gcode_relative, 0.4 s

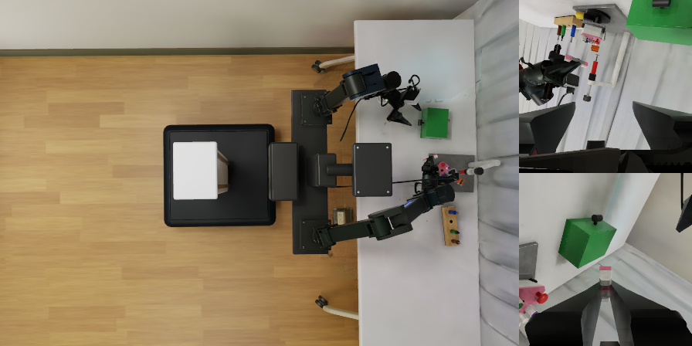R 421 53 160, 22 85 -48, -35 52 78, 8. L 343 212 197, 77 -61 -18, 56 78 -26, 74. Camera -266 -50 1983, 2 2 -100, 100 1 2

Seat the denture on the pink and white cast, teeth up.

T1 G91 G1 X12.6 Y-9.1 Z-6.0 A-10.4 B-10.1 C6.6 S0.0
